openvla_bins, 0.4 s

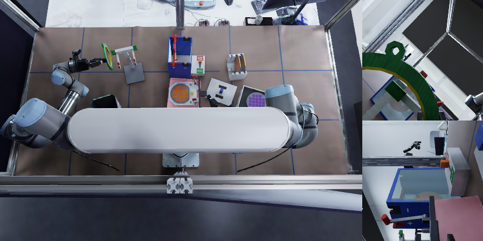R 195 -165 1564, -56 -81 18, 1 21 98, 36. L -496 -393 1434, 98 -21 5, 15 53 -84, 22. Camera 1607, -1 -21 -98

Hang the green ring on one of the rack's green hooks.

128 128 128 128 128 128 103 130 128 127 128 128 128 0
